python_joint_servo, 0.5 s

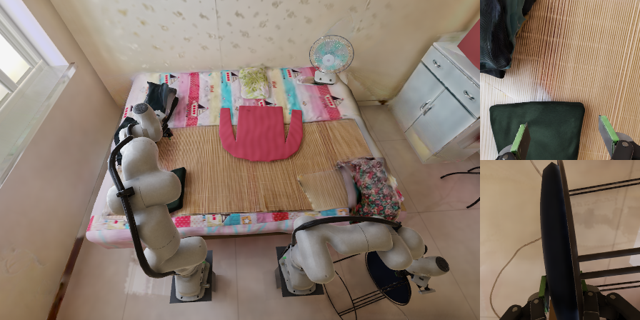R joints -84 82 -14 -67 26 146 62, -66 -963 -230, 0 0 -100, -20 98 0, 39. L joints 10 11 5 -108 -1 134 2, 650 451 298, 25 7 -97, 26 -97 0, 87. Camera -178 7 1268, 56 -1 -83, -5 -100 -2
right.servo_j([-1.467, 1.432, -0.253, -1.172, 0.450, 2.554, 1.077])
right.gripper.move(0.039)
left.servo_j([0.169, 0.189, 0.092, -1.883, -0.019, 2.336, 0.030])
left.gripper.move(0.087)

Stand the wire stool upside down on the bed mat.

right.servo_j([-1.462, 1.290, -0.244, -1.342, 0.459, 2.597, 1.043])
right.gripper.move(0.000)
left.gripper.move(0.088)
